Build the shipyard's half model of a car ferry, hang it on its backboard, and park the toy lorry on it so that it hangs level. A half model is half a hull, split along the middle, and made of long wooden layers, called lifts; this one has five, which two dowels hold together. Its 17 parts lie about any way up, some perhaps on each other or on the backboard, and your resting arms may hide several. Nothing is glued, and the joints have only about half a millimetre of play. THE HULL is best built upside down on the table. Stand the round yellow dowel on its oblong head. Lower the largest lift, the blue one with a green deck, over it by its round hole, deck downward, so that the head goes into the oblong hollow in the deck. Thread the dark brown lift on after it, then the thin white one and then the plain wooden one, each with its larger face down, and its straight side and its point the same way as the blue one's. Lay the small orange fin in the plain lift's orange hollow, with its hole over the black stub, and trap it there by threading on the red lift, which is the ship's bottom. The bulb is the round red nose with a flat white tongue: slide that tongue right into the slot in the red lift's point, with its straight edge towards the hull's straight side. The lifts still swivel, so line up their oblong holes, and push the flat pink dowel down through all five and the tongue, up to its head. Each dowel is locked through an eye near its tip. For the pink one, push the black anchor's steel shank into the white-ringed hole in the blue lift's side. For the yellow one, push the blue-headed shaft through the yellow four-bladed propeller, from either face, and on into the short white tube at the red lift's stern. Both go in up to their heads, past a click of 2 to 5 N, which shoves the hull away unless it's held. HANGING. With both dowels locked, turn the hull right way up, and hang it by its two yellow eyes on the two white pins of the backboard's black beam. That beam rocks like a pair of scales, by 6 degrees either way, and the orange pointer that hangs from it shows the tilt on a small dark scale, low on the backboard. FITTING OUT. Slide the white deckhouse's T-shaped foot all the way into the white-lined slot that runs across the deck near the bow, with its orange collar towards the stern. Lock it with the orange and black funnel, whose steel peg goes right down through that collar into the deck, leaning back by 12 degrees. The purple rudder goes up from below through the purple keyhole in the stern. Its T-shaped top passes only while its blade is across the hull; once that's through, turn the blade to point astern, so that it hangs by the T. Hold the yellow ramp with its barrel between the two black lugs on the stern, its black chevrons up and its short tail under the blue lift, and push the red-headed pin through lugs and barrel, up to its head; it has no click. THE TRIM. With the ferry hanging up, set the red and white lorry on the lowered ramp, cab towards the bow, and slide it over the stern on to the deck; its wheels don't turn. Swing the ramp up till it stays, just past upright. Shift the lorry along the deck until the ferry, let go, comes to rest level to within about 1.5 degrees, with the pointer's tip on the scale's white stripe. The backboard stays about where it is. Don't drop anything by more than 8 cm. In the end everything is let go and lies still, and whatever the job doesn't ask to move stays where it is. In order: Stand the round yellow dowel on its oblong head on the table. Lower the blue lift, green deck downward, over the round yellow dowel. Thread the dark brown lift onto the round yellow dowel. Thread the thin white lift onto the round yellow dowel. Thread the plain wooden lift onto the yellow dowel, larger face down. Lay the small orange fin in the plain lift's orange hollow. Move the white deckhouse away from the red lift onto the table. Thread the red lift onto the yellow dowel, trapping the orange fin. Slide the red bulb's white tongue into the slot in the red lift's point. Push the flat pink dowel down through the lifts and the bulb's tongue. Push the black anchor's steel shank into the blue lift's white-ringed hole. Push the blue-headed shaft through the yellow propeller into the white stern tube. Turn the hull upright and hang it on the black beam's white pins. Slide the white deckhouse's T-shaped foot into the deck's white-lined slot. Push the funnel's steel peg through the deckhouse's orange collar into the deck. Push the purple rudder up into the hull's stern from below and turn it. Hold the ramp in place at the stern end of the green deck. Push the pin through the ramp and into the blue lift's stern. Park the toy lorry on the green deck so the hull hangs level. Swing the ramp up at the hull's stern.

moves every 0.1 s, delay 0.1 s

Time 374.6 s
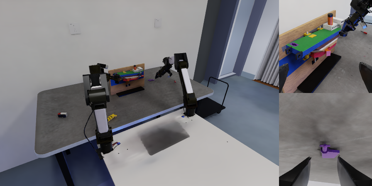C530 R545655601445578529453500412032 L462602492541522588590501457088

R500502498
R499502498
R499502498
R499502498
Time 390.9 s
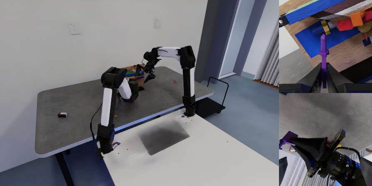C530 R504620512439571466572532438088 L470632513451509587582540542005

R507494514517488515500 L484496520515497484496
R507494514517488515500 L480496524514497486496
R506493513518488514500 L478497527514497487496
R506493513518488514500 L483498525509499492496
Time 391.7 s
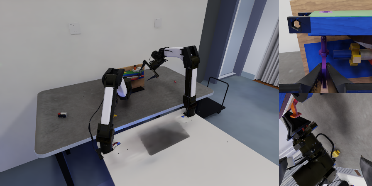C530 R511617522425561474566571476088 L458630527446500584584510554005

R508492511521490513500 L503503502
R508492511521490512500 L503503502
R508492511522491512500 L502502502
R509493510522491512500 L502501501
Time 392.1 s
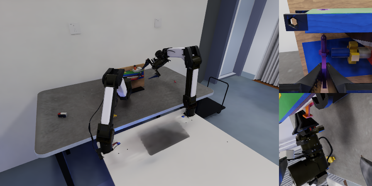C530 R515615526420555479557582499088 L458631527447501585584511553005

R509492510522491511500
R509491510523491511500
R509492509523491511500
R510492509524492510500
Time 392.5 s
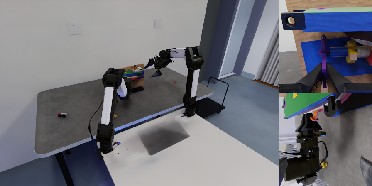C530 R519613529415550484546586524088 L459631527447501585584511553005

R510492508524492510500
R510491508524492509500
R510491508524493509500
R510492507524493509500
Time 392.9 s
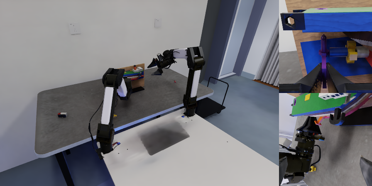C530 R524611532411545490535580548088 L459631528447501585584511553005

R510491507525493508500
R510492506525493508500
R511491505525494508500
R511492505525494507500
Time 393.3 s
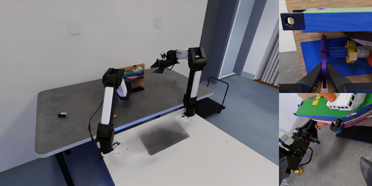C530 R529610535408539495525567570088 L459631528447501585584511553005

R510491505525494506500
R511492504525494506500
R511492503525495506500
R511492503526495506500
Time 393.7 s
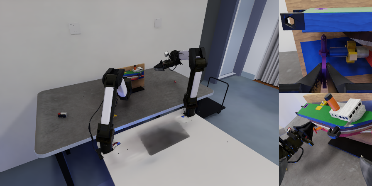C530 R533608537406533501518548586088 L459631528447501585584511553005

R511491503526495505500
R506493502518496504500
R505494501516497503500
R506495500516497503500
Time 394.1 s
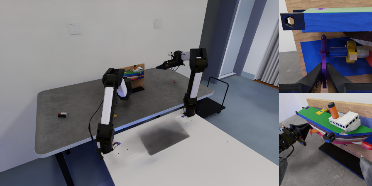C530 R537606538404529505513528595088 L459631528447501585584511553005

R507494501517497503500
R506494500516497503500
R506494500516498502500
R507494500516498502500
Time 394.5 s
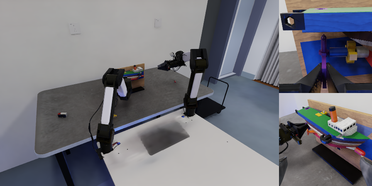C530 R540605538404526508511512599088 L459631528447501585584511553005

R505495500514498502500
R502496499509498502500
R500496499505498501500
R499497499503498501500
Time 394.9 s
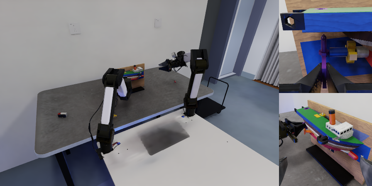C530 R541605538403524509510502599088 L459631528447501585584511553005

R499497499
R499498499
R499498500
hold
